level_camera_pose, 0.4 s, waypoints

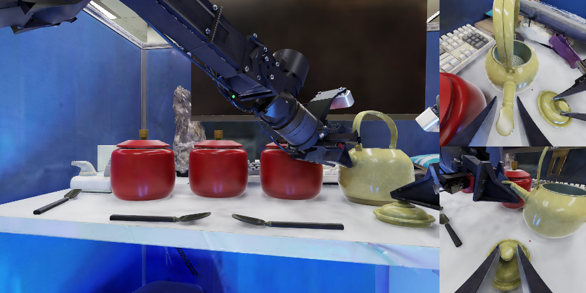R 264 77 405, -53 33 78, 82 0 57, 28. L 210 41 504, 75 54 38, 46 -1 -89, 33. Camera 116, 0 3 100, 100 -1 0
R566519351447533578582500557028 L553510376575554538546499411033

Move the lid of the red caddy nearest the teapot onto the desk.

R566517350446535577582501557044 L552506375578550538544499410033
